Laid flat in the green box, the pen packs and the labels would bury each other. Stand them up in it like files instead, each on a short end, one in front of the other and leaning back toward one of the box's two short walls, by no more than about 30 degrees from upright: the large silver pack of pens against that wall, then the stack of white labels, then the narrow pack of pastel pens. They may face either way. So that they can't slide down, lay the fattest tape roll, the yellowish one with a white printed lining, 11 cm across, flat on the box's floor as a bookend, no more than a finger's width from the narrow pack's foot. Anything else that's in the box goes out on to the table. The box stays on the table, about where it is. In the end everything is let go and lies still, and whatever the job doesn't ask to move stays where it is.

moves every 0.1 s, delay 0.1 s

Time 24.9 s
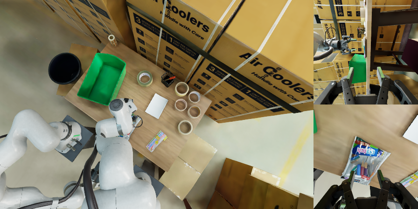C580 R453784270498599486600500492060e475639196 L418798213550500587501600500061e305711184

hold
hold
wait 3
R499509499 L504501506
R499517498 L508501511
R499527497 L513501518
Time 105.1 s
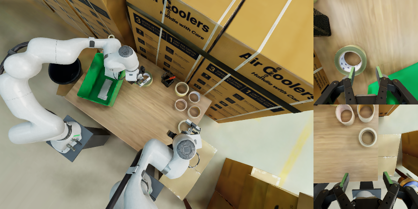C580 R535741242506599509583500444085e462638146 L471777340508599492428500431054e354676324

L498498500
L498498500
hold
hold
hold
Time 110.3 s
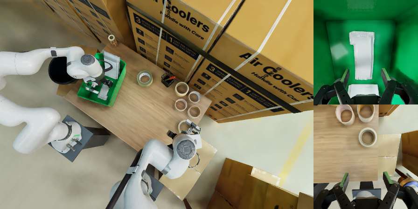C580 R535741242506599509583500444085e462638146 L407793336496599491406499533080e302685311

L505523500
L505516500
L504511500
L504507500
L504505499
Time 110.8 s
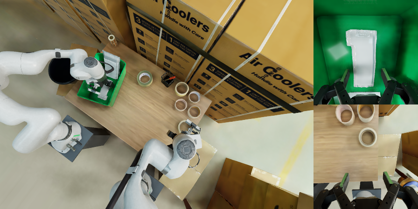C580 R535741242506599509583500444085e462638146 L407800336495599491406498533080e305687314

L504504499
L504503499
L504503499499499499460
L504503499499499499460
L503503499499500499460
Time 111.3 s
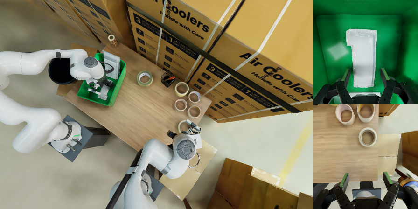C580 R535741242506599509583500444085e462638146 L408800336495599491406498533072e305687314

L502503499499500499460
L500502499499500499460
L497503500499500500460
L497503500499500500460
L497503500499500500460
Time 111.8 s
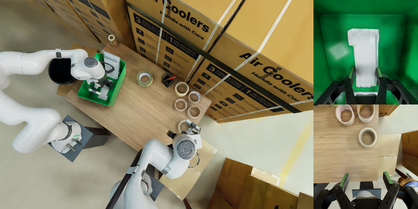C580 R535741242506599509583500444085e462638146 L409800336497600491406500533053e305688315

L497503500
L497503500
L497503500
L497503500
L497498500
L497492500
L497483500
L497475499
L497470498
L494469497
L491477496
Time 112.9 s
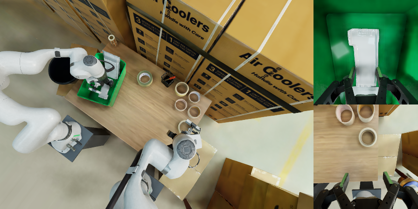C580 R535741242506599509583500444085e462638146 L411796337499600491405502532053e304687314

L489484495499502503490
L488489494498502503490
L488491493498502503490
L488491493498502503490
L488491493499502503490
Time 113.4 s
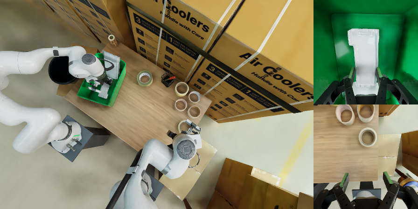C580 R535741242506599509583500444085e462638146 L411793338499600491405502531053e303687313

L489492495499503503490
L491495496500503502490
L494498498
L497500499
hold
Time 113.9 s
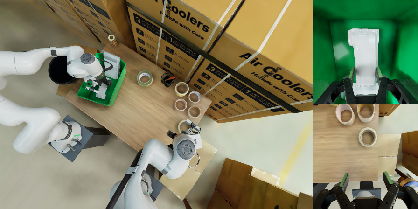C580 R535741242506599509583500444085e462638146 L408791336497599490406500533053e302685311

hold
L502500501
L503500501
L503500501
L503500501
L503501501
L503501501
L503501501
L503501501
L503501501
L502501501
L502501501
L502501501
L501501501
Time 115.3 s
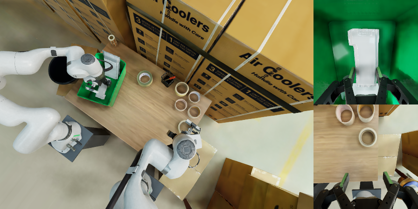C580 R535741242506599509583500444085e462638146 L408791336496599490406500534053e303684311

hold
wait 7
L501488500
L501477500
L502459499
L501445499
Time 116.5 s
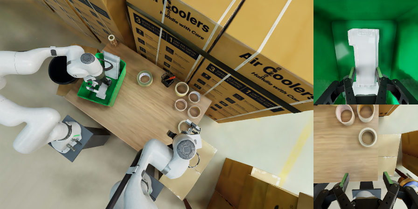C580 R535741242506599509583500444085e462638146 L410788336498599490406501533053e303684311

L503435495
L506431492501502503490
L517434482501504504490
L526438474501505505490
L535450462501505505490
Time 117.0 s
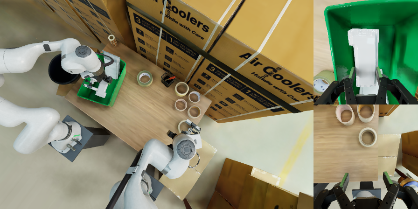C580 R535741242506599509583500444085e462638146 L418765332501599489406505533053e304678309

L542460454501505506490
L543478445502504506490
L542492439502504506490
L536509436502503506490
L533520434502503505490e552479507
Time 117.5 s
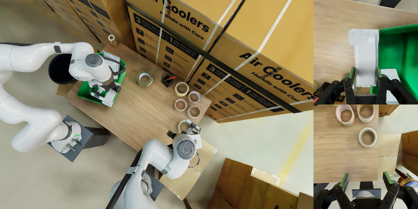C580 R535741242506599509583500444085e462638146 L436754313499599489409504541053e318673314

L526533433502503504490e550480504
L520542433502503503490
L511549433502503503490
L506553436503503502490
L498556438503503502490
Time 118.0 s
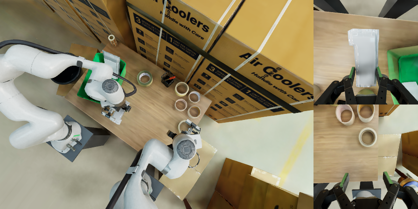C580 R535741242506599509583500444085e462638146 L448766286496599488412502547053e338669318

L493557439503504501490
L486555443503505501490
L481552447503505500490
L477545456503504500490
L475540464503503500490
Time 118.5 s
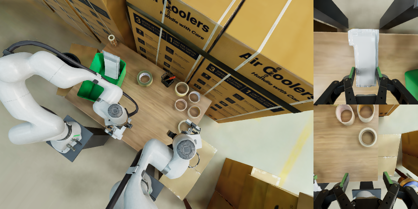C580 R535741242506599509583500444085e462638146 L447785263494599488416501554053e355669319

L478533476503502500490
L482529484503501500490
L488524493503500499490
L491520498
L493515500
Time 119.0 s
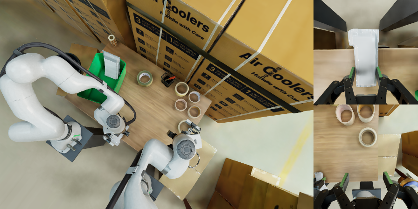C580 R535741242506599509583500444085e462638146 L442797254493599489418500557053e364671319

L494511501
L495506501
L496503500
L497502500502499499533
L497502500502499499533
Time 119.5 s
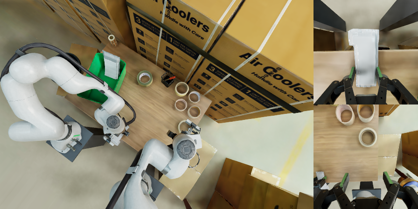C580 R535741242506599509583500444085e462638146 L441800254493599489418500557053e365671319

L497502500502499499533
L496501500502500500525
L496501500501500500517
L497500500501500500508
L498500501
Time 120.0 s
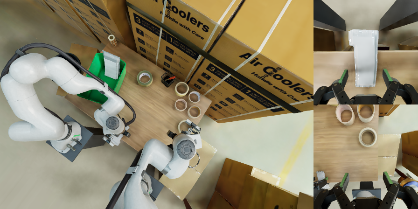C580 R535741242506599509583500444085e462638146 L441800254494599491417500556086e366671319

hold
hold
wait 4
L500490500
L501480501
L504468510499496500500
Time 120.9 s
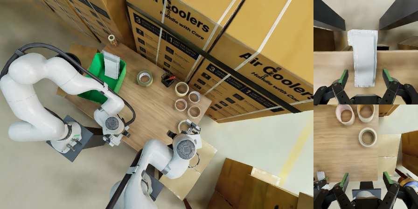C580 R535741242506599509583500444085e462638146 L441800254494599492417500556086e365670318

L505461520500492501500
L509462540500485502469
L512466555500480503469
L517472570500473503472
L522476578499469503481
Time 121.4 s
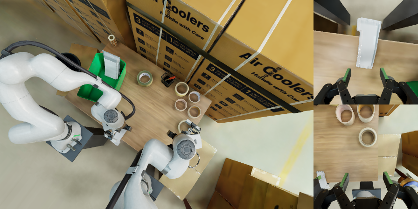C580 R535741242506599509583500444085e462638146 L446788264498600491409502541070e355666317

L523479582499466503489
L523481582499465504500
L522485582499464504500
L522487582498463504500
L523489582498463504500
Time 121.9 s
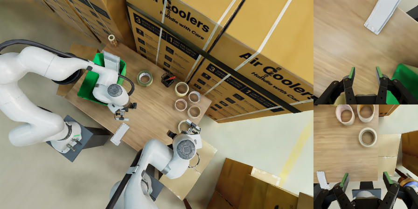C580 R535741242506599509583500444085e462638146 L455782294503599491400503499054e347666317

L524489582498462504500
L526490579498463504500
L529491575498464504500
L530492566497468504500
L529492558497471504500
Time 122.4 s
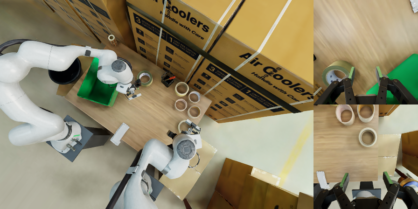C580 R535741242506599509583500444085e462638146 L465778328509599493414504450054e350667318

L525494544497476504500
L521496534496481504500
L513499518495488503500e515516509
L508501508495493503500
L503503501494496503500
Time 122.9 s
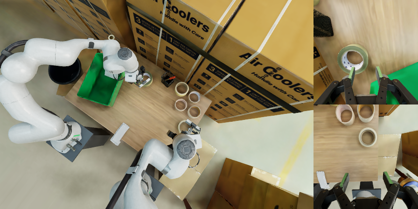C580 R535741242506599509583500444085e462638146 L472775341509600497426505433054e357669319

L501504498494498503500
L501504497495499503500
L501504497495499502500
L502503497495499502500
L502502498496499501500
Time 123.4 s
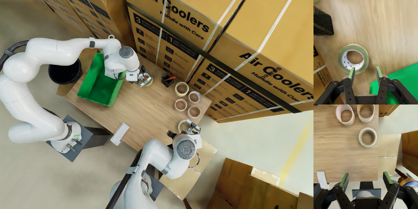C580 R535741242506599509583500444085e462638146 L472776342507600495428502431054e357670320

hold
hold
hold
L499498500
L498498500
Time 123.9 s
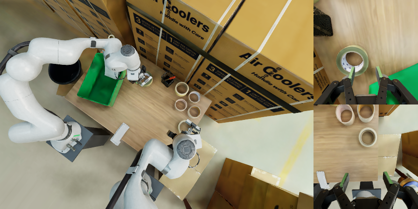C580 R535741242506599509583500444085e462638146 L473777341507599491429499430054e358673322

L498498500
L498498500
L498498500
L498498500
L498498500
L498498500
L498499500
L498499500
L498500500
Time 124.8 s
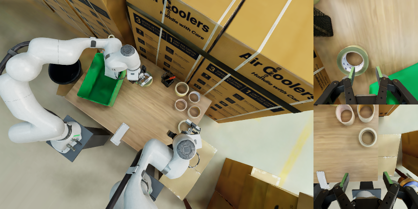C580 R535741242506599509583500444085e462638146 L473776341507599492428499430054e358672321

L498500500
L498501499
L498501499
L498501499
hold
hold
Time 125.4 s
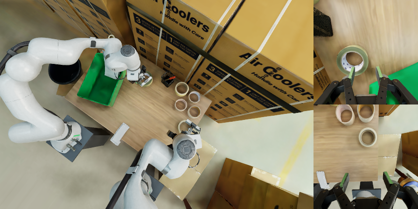C580 R535741242506599509583500444085e462638146 L473776341507599492428499431054e358672321

hold
hold
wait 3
L501509500
L501518500
L501530500
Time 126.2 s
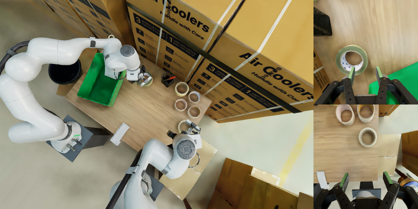C580 R535741242506599509583500444085e462638146 L472777341506599492428499430054e358672321

L503540500
L507543500
L510543500
L512535499
L513528500501500497500
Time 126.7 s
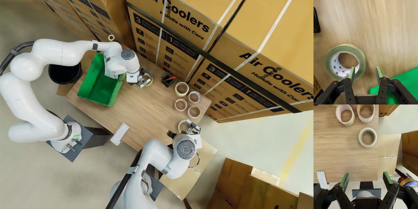C580 R535741242506599509583500444085e462638146 L469788341504600491428497431054e359675323

L513519501501499497500
L513514502501499497500
L513510503502498498460
L513509503502498498460
L513508503502498498460
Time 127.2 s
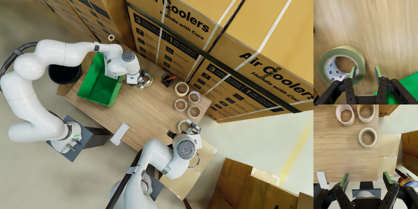C580 R535741242506599509583500444085e462638146 L469792340505599491427498432042e360677324

L512509503501498498460
L510508502501498498468
L507507501500499499476
L504506501500499499479
L503504500499499499479e499508504
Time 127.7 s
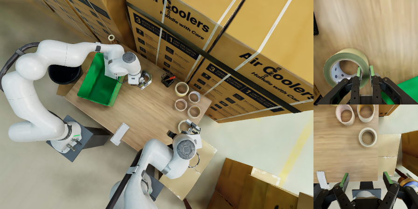C580 R535741242506599509583500444085e462638146 L471792341506600493428500431021e361678324

L503504500499499499480e499508504
L502504500
L502504500
L501504499
L501504499
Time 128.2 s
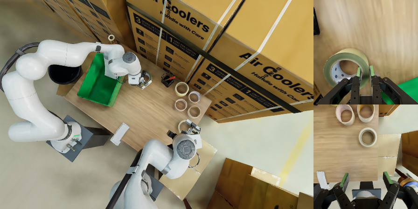C580 R535741242506599509583500444085e462638146 L472792341507600493428500430021e361678324

L501495499
L501486499
L499469498
L497453497
L489434494499498500490
L479422492499496502490
L463415488500494503490
L450414483501493504490e449445462
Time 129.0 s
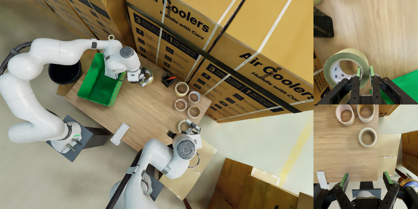C580 R535741242506599509583500444085e462638146 L474774341511599491431501427021e353673321

L434422480502491505490e439445455
L423432479502489506490
L412450478501488506490
L405464478501487506490
L401484477500486506490
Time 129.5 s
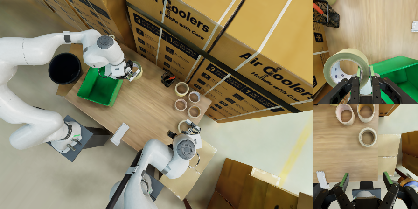C580 R535741242506599509583500444085e462638146 L456748338513599494441503419021e334661310

L400497475499486505490
L403515472498485504490
L408525468497485503490
L422537466497487502490
L436544467498489501490
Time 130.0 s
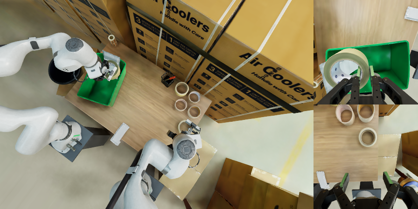C580 R535741242506599509583500444085e462638146 L422748336509600497459502409021e309658292

L457551469498493500490
L473555471498495499490
L485558474e504494495
L491559477e516488503
L493556480
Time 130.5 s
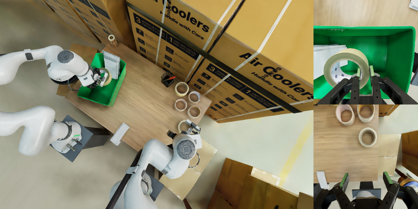C580 R535741242506599509583500444085e462638146 L408765331512599497468501405021e298662286

L493554483500501504490
L494545485501501504490
L494538487501501504490
L493525489501501504490
L492516491501501504490
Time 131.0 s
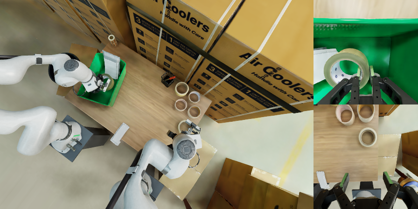C580 R535741242506599509583500444085e462638146 L408781327513599496468500405021e304660290

L492509492501501504490
L493506493501500503490
L493505492
L494505492
L494505492
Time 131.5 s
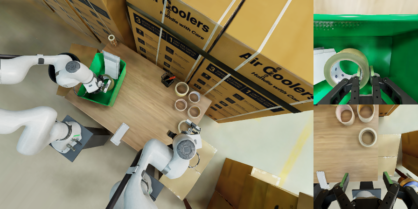C580 R535741242506599509583500444085e462638146 L408783327512599497468501405021e306658291

L495503494
L496502497
L498500499
hold
L500498501
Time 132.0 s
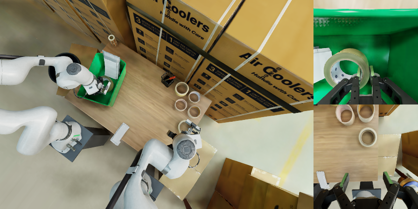C580 R535741242506599509583500444085e462638146 L406785325509600497467500405021e308656290

L501498501
L501498500
hold
hold
hold
hold
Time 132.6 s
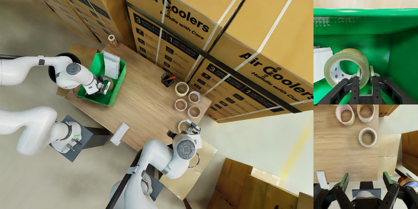C580 R535741242506599509583500444085e462638146 L406784325509600497468501405021e308656290

hold
L500504497
L500509496
L500515495
L500521496
L500522496
L501520498
L501515500
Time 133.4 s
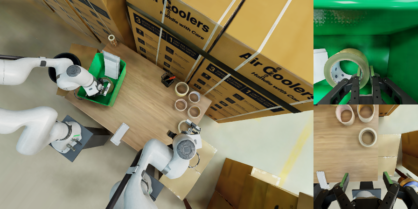C580 R535741242506599509583500444085e462638146 L406789323511599496468500405021e308657292

L501511503
L500508505
L500506506
L500505506501501502514
L499505506501501502514
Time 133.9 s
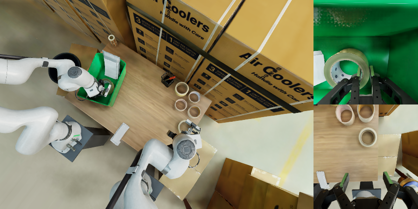C580 R535741242506599509583500444085e462638146 L406791322511599496468500405021e310658294

L499505506501501502514
L499505506501501502506
L499504506
L499503505
L498502504
